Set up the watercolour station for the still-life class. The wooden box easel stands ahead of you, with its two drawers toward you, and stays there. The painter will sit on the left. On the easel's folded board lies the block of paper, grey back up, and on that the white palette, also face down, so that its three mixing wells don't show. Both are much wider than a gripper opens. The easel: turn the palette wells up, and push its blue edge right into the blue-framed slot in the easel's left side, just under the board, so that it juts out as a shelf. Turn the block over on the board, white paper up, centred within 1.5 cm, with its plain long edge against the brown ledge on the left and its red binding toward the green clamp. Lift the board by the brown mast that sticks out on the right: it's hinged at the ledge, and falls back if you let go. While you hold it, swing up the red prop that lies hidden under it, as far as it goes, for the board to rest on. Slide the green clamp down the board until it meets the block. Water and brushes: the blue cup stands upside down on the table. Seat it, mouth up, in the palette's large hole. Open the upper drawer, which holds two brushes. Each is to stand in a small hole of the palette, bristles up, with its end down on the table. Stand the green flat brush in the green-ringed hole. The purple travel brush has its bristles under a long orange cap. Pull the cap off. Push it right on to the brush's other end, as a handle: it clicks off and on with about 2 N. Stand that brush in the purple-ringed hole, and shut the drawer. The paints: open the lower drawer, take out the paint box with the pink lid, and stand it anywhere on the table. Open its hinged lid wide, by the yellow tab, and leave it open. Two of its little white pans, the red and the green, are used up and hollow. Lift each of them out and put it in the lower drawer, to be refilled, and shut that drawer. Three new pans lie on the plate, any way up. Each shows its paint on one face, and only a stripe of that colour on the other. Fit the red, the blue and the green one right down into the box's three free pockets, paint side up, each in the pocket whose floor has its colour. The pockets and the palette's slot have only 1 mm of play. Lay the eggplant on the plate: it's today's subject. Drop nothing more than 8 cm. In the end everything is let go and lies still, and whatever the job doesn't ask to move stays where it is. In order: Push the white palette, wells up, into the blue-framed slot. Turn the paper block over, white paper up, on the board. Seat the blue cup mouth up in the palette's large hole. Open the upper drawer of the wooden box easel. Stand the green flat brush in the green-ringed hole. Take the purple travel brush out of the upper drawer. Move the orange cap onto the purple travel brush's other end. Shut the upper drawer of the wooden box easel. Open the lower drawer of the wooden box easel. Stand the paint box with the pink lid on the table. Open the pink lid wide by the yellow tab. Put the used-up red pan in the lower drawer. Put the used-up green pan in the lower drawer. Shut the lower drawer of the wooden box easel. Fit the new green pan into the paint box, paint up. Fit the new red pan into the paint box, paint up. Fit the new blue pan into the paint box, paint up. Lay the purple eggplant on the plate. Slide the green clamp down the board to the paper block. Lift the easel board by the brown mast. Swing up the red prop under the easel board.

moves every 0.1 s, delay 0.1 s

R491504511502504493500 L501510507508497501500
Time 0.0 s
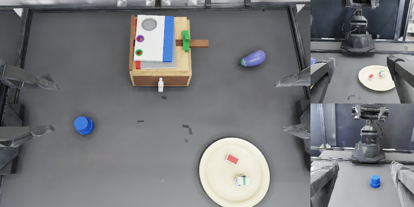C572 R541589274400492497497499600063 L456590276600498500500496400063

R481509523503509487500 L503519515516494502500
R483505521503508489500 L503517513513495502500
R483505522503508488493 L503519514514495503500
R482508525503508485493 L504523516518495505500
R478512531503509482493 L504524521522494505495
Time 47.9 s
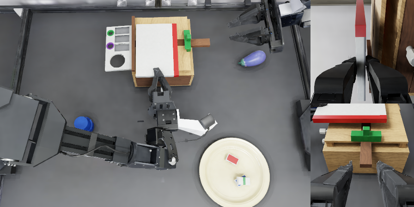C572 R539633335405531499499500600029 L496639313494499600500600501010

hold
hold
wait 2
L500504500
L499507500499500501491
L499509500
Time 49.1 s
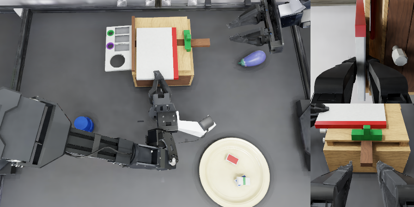C572 R539633335405531499499501600029 L496643313494500600499600500010

L497500500
L497500501
L497500500
L497500500
L497500500
L497499501
L497499501
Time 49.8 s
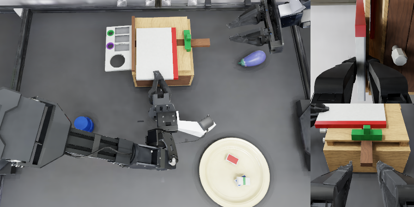C572 R539633335405531499499501600029 L496643313494500600500600500010

hold
hold
L499500501499500499515
L500499501499500499515
L500500500500500500512
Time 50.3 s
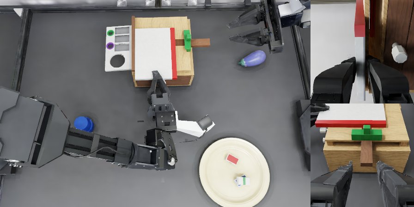C572 R539633335405531499499501600029 L495643313493501600499600499017

L501498500
L501498500
L501498500
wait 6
L504502491
L507503482500500499500
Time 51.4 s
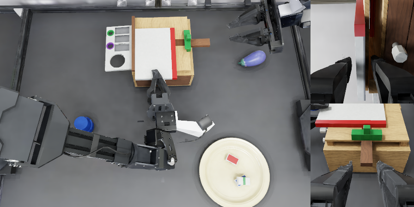C572 R539633335405531499499501600029 L495643313493500600499600500024

L506502476
L503504474
L501505483
L500507492
L501507497
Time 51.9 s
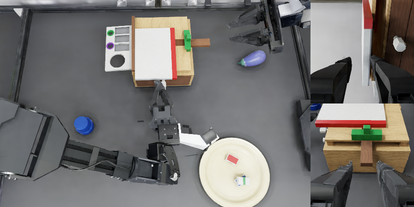C572 R539633335405531499499501600029 L497641305494500600502600500024

L499504501493501502500
L498501502486502502500
L499497502481503501500
L500497502480503500500
L501500503480503500500
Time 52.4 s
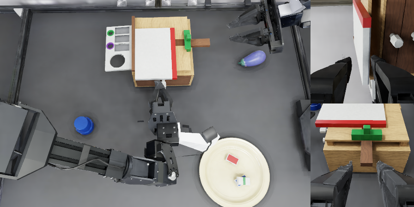C572 R539633335405531499499501600029 L497640304497516599501599484024

L501500504480502500500
L501500504480503500500
L501500504480503500500
L503504502480503501500
L503508502480503502500
